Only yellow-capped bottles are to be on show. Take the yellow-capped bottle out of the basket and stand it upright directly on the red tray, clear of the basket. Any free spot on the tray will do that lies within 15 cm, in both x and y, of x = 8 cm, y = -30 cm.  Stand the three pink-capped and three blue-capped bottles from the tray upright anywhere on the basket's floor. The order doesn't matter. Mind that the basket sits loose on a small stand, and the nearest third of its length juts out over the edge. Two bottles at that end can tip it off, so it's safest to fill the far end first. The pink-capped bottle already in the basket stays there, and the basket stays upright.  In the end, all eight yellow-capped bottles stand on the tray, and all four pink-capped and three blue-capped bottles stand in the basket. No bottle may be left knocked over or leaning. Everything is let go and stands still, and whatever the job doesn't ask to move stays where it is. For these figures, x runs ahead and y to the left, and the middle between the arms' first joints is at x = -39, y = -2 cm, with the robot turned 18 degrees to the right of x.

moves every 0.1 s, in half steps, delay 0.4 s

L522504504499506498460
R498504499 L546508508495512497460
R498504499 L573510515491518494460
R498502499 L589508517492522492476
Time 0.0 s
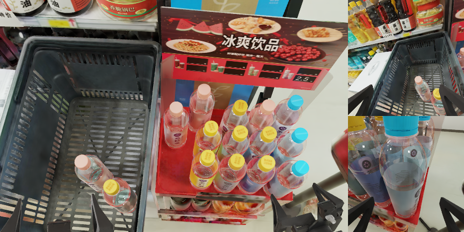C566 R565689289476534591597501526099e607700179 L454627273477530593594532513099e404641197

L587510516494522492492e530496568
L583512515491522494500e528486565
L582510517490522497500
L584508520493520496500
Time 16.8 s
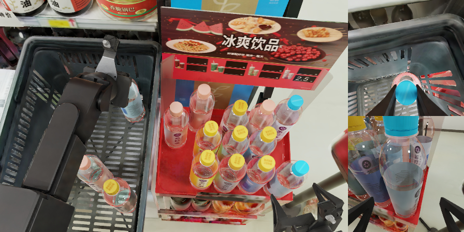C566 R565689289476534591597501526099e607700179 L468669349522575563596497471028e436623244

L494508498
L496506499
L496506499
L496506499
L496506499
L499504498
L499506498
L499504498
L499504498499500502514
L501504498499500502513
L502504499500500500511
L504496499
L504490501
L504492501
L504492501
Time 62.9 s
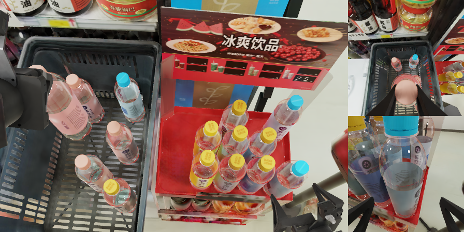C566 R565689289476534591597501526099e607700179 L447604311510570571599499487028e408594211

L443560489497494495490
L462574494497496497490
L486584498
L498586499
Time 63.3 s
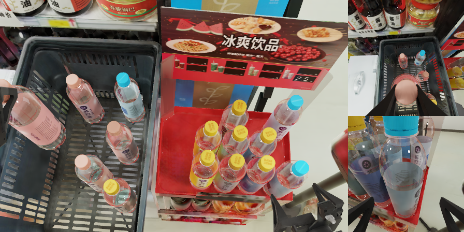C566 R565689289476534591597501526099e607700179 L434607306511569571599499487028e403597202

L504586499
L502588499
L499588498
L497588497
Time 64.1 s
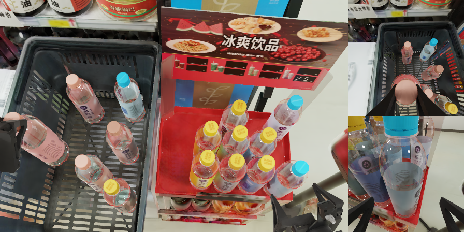C566 R565689289476534591597501526099e607700179 L431635306511569572599497488028e400608198

L501582498
L501588498
L501562498
L498550501
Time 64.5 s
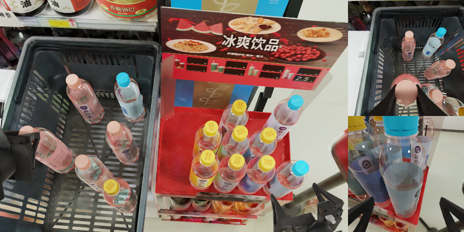C566 R565689289476534591597501526099e607700179 L431649306511569572599497489028e400615198

L498544506
L498552506
L503544503
L507536504
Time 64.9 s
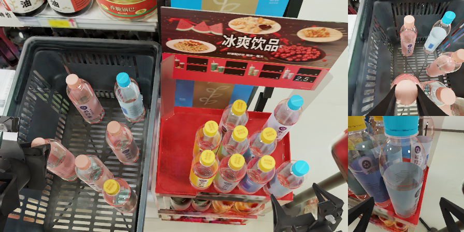C566 R565689289476534591597501526099e607700179 L431660305511569571599497488028e400619198

L506528508
L507534506
L505536503
L505532503
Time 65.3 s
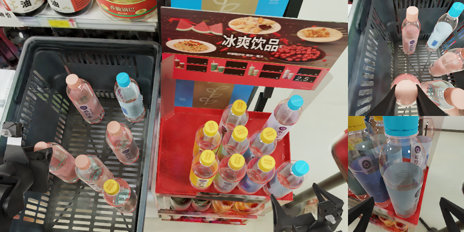C566 R565689289476534591597501526099e607700179 L430666305510569571599497489028e400621198

L505524505
L507524506
L507526506
L507528504
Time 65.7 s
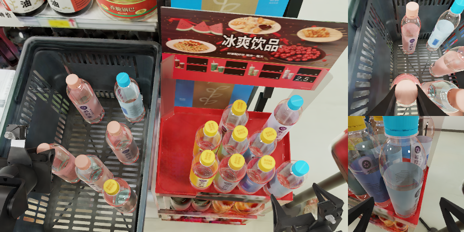C566 R565689289476534591597501526099e607700179 L431670305510569571599497489028e400622199

L505522503
L505516505
L505514505
L505514505
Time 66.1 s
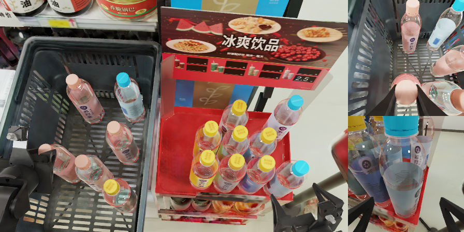C566 R565689289476534591597501526099e607700179 L431672305510569571599497489028e401623199

L505512505
L503512503
L502512501
L502512499
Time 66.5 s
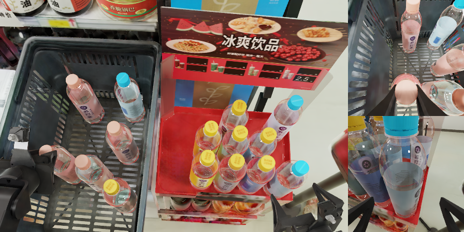C566 R565689289476534591597501526099e607700179 L431672305510569571599497489028e401623199

L502510499
L502508499
L502506499
L501506498
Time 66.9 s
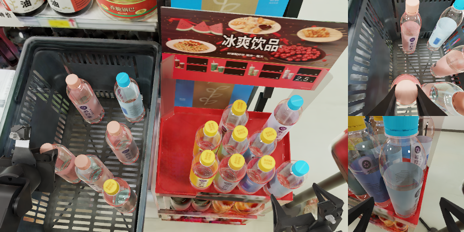C566 R565689289476534591597501526099e607700179 L431672306510569571599497489028e401623200

L502506499
L501506498498500499514
L501506498498500499513
L501506498498500499512
L499504496
L497504495
L497502497
L497502497
L495484488
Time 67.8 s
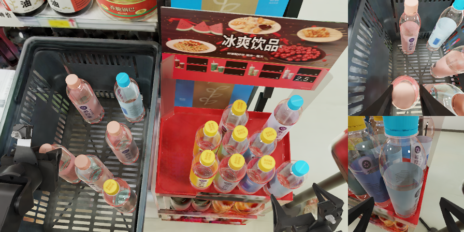C566 R565689289476534591597501526099e607700179 L431672306510569571599497488039e401623200

L495464480
L494432476
L495404478504504499500
L508378477506508500500
L516374469504508501500
L535396462504510501500
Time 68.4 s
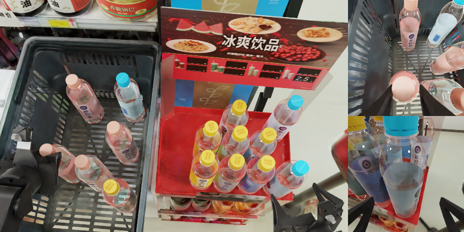C566 R565689289476534591597501526099e607700179 L431671303510572568599497489039e400621198

L546418460504508501500
L557448455500508500500
L565456455502510501500
L568468454502510501500
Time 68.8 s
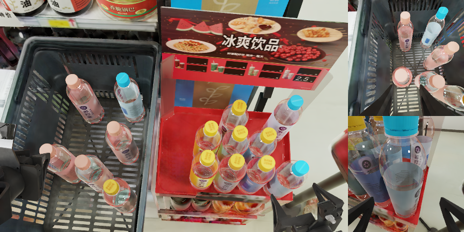C566 R565689289476534591597501526099e607700179 L433651298513572568599497485039e398615193

L570478454502510501500
L572490455502510501500e499510502
L573498457502510501500e502514509
L575516466502512501500
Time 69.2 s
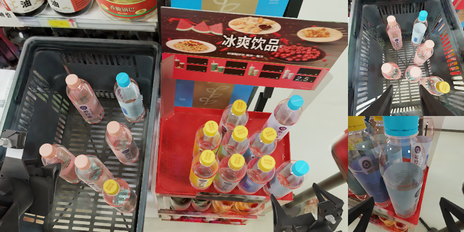C566 R565689289476534591597501526099e607700179 L444646290515574566598497481039e398613192

L573530474498514499500
L555528481498510499500
L533528492499508502500
L526528496499508502500
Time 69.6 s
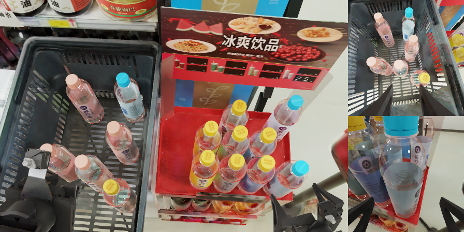C566 R565689289476534591597501526099e607700179 L455646283516574566598497479039e398614192

L523528498
L518524501
L516518502
L513510499
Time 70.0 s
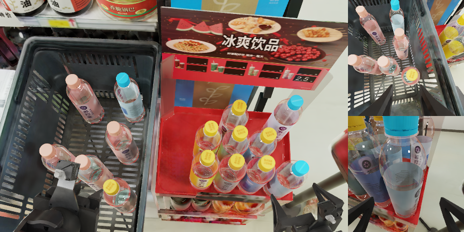C566 R565689289476534591597501526099e607700179 L461652281519575564597497475039e399617196

L510508501500504500500
L507508504
L507514504
L505516505
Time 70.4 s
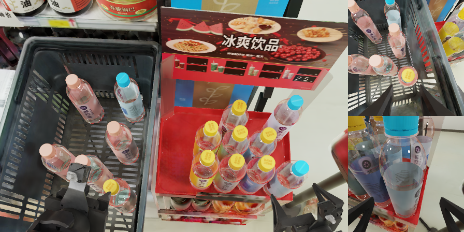C566 R565689289476534591597501526099e607700179 L463656281519575563596497474039e400618197

L505512505
L503506505
L503502505
L503500503
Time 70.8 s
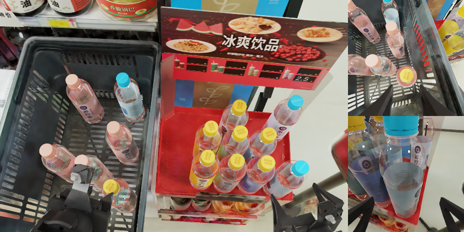C566 R565689289476534591597501526099e607700179 L464658281520575563596497472039e400619198

L503500503
hold
hold
hold
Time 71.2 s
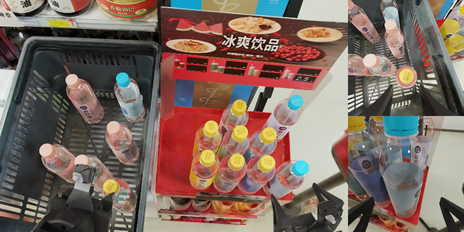C566 R565689289476534591597501526099e607700179 L464659282520575563596497472039e400620198

hold
L504520507
L507540514
L508554517
L504550517
L499526512
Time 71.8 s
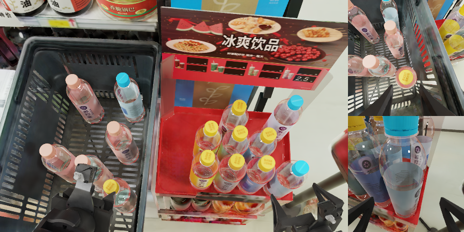C566 R565689289476534591597501526099e607700179 L465659283520574564596498472039e401621199

L500518508
L502516509
L503514505
L500508500
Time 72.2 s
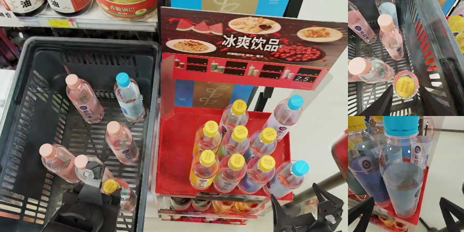C566 R565689289476534591597501526099e607700179 L466669285520575563596497472039e402624202

hold
L498496501
L498496501
hold
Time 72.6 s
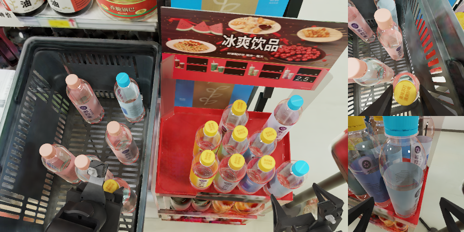C566 R565689289476534591597501526099e607700179 L467671286520575563596497472039e403626203

L498496501500500500461
L498496501500500500461
L498498501500500500473
L498500499500500500473
L498500499500500500473
L498482499
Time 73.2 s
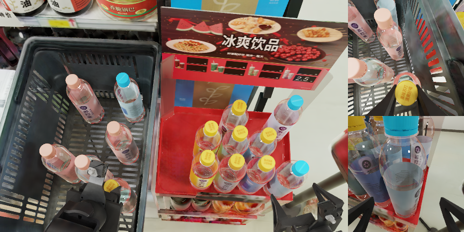C566 R565689289476534591597501526099e607700179 L466671287520575563596497472028e403626203

L498464499
L501452502
L500444506
L504448507509502498490
L505460505509502498490
L504472501506502500490
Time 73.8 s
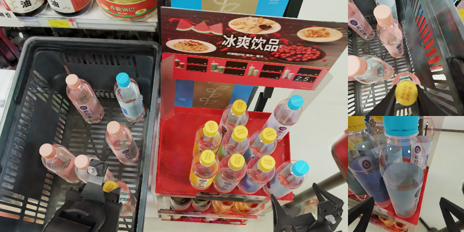C566 R565689289476534591597501526099e607700179 L466670286520578559596497472028e403625204

L504474501
L504474501506502500490
L504474501506502500490
L501478502
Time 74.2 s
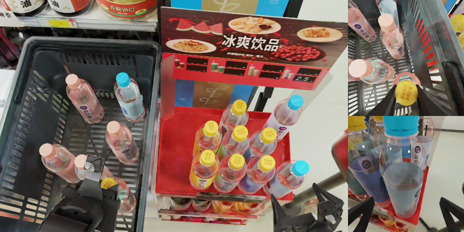C566 R565689289476534591597501526099e607700179 L466667286520577560596497472028e402623204

L498486501
L498494501
hold
hold
